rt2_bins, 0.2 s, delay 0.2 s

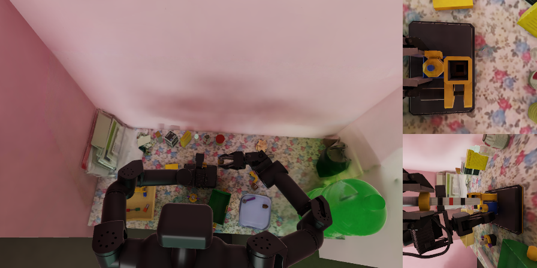R 423 -129 238, -1 90 -43, -100 -1 0, 32. L 373 -19 48, 19 0 -98, -1 -100 0, 36. Camera 65 -43 1399, 40 2 -92, 6 -100 1

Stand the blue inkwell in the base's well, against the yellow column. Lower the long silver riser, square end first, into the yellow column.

0 128 128 128 128 128 128 255 128 128 125 128 128 128 255
